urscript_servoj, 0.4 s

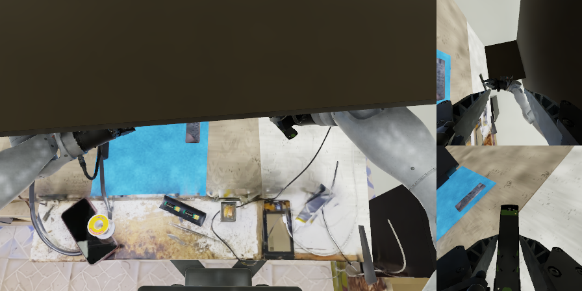R joints 133 42 -152 -78 56 42 24, 495 -156 60, 30 50 -81, 63 -74 -23, 34. L joints 53 -24 -17 -83 -121 30 -53, 422 156 221, 39 -92 3, -19 -5 98, 61. Camera 93 2 837, 38 0 -93, 0 -100 0
servoj([2.3245, 0.7266, -2.6475, -1.3582, 0.9717, 0.7298, 0.4229]) # right
rq_move(149) # right
servoj([0.9287, -0.4105, -0.3039, -1.4415, -2.1173, 0.5230, -0.9200]) # left
rq_move(66) # left

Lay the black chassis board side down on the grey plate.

servoj([2.1891, 0.7794, -2.5190, -1.2918, 1.2957, 0.7109, 0.5361]) # right
rq_move(255) # right
rq_move(64) # left
